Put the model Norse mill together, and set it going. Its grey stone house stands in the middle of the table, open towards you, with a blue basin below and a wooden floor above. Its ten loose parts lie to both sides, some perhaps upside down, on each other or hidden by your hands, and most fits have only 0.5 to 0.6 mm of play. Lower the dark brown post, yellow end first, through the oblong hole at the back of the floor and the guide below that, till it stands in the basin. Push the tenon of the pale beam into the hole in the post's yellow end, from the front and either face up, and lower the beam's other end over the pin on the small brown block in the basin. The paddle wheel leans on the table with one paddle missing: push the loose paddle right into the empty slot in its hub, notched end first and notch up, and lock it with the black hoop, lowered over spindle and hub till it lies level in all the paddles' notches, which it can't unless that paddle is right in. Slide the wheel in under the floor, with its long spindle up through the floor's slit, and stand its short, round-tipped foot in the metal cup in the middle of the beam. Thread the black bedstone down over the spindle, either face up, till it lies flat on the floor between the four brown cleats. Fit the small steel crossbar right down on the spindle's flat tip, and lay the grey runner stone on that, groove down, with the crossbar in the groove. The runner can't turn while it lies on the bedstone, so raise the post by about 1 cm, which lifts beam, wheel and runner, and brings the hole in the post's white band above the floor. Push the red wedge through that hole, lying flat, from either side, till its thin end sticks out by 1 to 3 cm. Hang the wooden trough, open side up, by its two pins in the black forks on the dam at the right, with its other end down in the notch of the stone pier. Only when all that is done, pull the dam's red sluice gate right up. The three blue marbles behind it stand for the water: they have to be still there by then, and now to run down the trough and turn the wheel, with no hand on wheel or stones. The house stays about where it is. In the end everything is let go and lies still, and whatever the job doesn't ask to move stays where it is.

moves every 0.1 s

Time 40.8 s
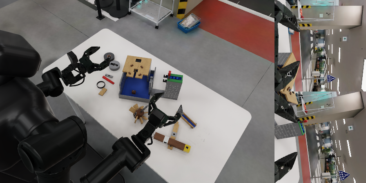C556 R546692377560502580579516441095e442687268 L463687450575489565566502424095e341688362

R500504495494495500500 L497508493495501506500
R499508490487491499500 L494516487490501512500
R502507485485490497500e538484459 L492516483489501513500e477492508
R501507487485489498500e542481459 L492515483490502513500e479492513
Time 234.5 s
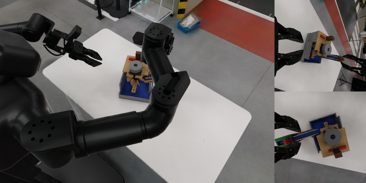C556 R528690413502598519550482585038e520620317 L453695432576565504506499400026e323644423

R505486495512513508500
R506489493511513508500
R507491494512513508500
R506493493512513509500e504518470
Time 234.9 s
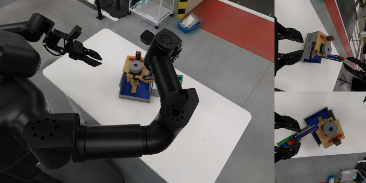C556 R530686412497593536567475570038e522625306 L453695432576565504506499400026e323644423

R507494492512513509500
R507496492512513508500
R508497491511513508500
R508497491511513508500
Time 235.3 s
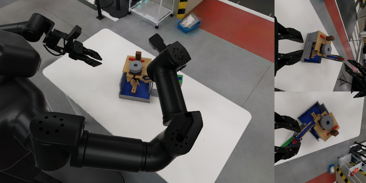C556 R533685409495586551580473554038e523631296 L453695432576565504506499400026e323644423

R509497491512513508500
R508498491512513508500
R508500491511513508500
R507500492511513508500
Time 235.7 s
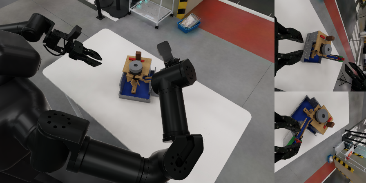C556 R536684407498573568593476529038e521639284 L453695432576565504506499400026e323644423

R507500492512513508500
R507501493512513508496
R507504492511513508500
R505505493511512508500
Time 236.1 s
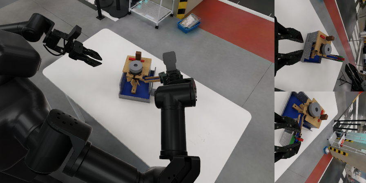C556 R539684405505560580598483507035e516645273 L453695432576565504506499400026e323644423

R504507494511512508500
R503508494511513508500e483522481
R502510495511513509500e481524483
R499508500508508507500
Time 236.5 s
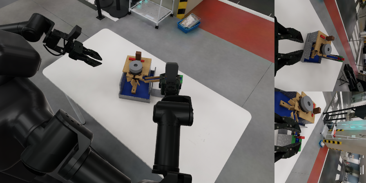C556 R541687404514548587599495487035e510652267 L453695432576565504506499400026e323644423

R499508502503504504500
R502503505503503502500
R502503506504503502500
R503504505503503502500
